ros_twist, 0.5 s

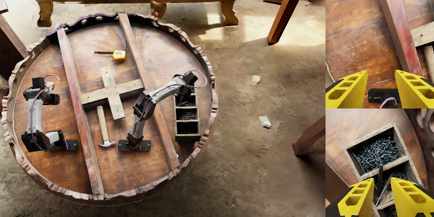R 304 -528 146, 36 -13 -92, -36 -93 -1, 30. L 209 251 208, 37 2 -93, 1 -100 -1, 49. Camera -576 -398 1670, 45 0 -89, 0 -100 0

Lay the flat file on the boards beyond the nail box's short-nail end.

right_twist: {linear: {x: 0.000, y: 0.001, z: -0.001}, angular: {x: 0.00, y: 0.00, z: 0.00}}
right_gripper: {position: 0.030}
left_twist: {linear: {x: 0.000, y: 0.001, z: 0.000}, angular: {x: -0.01, y: 0.01, z: 0.01}}
left_gripper: {position: 0.050}
